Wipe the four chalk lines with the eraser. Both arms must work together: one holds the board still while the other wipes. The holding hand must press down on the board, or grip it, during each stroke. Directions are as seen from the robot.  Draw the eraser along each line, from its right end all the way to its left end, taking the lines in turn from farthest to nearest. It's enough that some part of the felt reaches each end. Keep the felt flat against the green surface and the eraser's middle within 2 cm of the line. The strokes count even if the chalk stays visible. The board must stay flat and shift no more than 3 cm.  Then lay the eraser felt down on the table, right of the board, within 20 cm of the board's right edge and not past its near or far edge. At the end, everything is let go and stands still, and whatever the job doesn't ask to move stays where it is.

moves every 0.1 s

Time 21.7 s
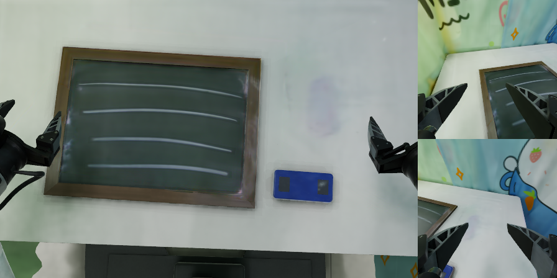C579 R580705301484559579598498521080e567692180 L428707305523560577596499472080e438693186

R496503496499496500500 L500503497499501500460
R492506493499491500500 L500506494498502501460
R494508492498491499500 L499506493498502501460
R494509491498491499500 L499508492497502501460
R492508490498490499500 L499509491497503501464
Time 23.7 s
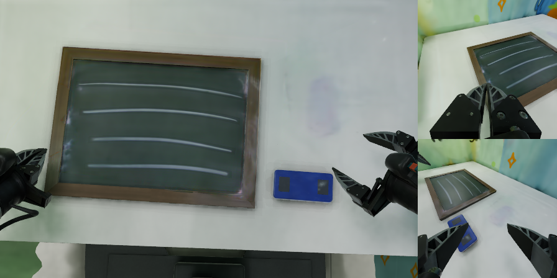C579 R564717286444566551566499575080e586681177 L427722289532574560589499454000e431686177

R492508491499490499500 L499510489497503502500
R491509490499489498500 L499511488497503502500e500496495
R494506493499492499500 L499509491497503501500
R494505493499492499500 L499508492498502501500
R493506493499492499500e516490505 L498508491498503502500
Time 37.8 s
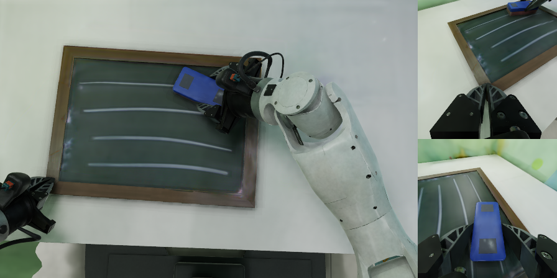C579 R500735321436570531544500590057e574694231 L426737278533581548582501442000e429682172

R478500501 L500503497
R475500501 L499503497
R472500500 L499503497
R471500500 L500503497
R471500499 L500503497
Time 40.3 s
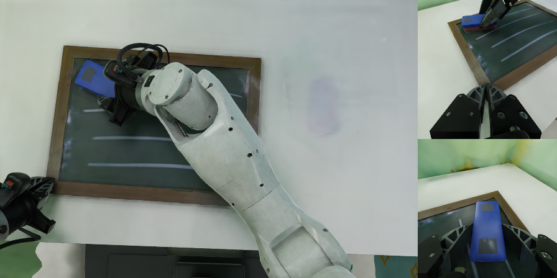C579 R452736325436571531544500590057e538693241 L426737278533581548582501442000e429682172

R495500499 L499503497
R494500499 L499503497
R494500499 L500503497
R497500499 L500503497
L499503497
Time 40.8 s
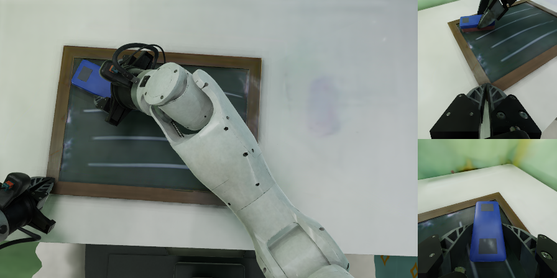C579 R451736325436570531543500590057e537693242 L426737278533581548582501442000e429682172

L499503497
L500503497
L500503497
L499503497
L499503497
L500503497
R502493500 L500503497
R504486499 L499503497
R514482498 L499503497
R524483496 L500503497
R532492494 L500503497
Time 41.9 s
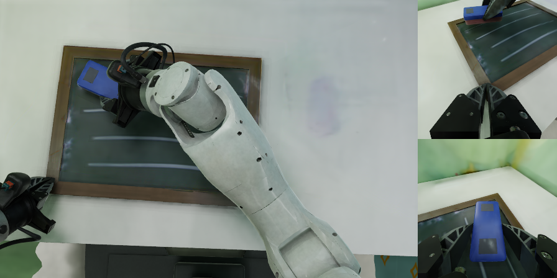C579 R456730323436571530543500590057e542694240 L426737278533581548582501442000e429682172

R535498493501499500490 L499503497
R536501492 L499503497
R537501493e523507484 L500503497
R536501492e521506483 L500503497
R534501491500499500490 L499503497
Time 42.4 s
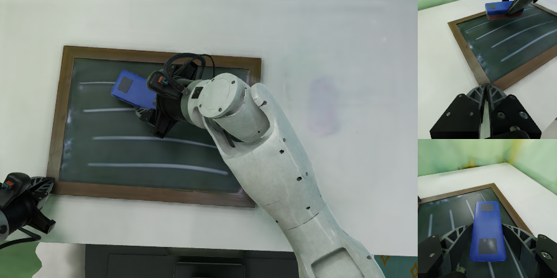C579 R473730317435571529541500591057e554697233 L426737278533581548582501442000e429682172

R534501491 L499503497
R536500493 L500503497
R536500492 L500503497
R535500491501499500490 L499503497
R535501491 L499503497
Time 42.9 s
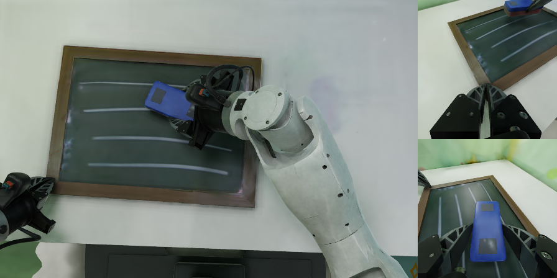C579 R489730312435570528540500592057e566698226 L426737278533581548582501442000e429682172

R535501491e518499482 L500503497
R534504491500499499490e515499482 L500503497
R532507491 L499503497
R523510495 L499503497
R514512497 L500503497
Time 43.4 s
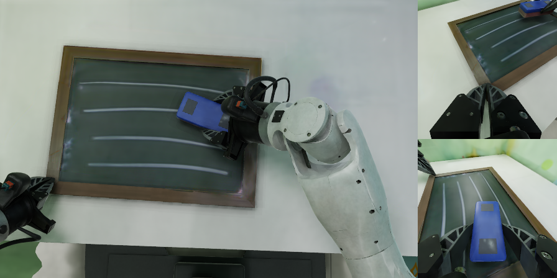C579 R503733308435571527538500592057e573697219 L426737278533581548582501442000e429682172

R506511499 L500503497
R503509501 L499503497
R498503502 L499503497
R496501502 L500503497
R492500502 L500503497
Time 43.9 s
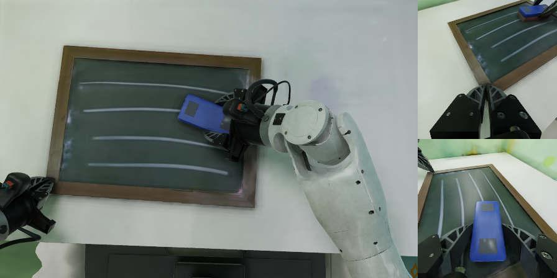C579 R503736308435571527538500592057e572697218 L426737278533581548582501442000e429682172

R489500502 L499503497
R485500503 L499503497
R483500503 L500503497
R480500503 L500503497
R478500503 L499503497
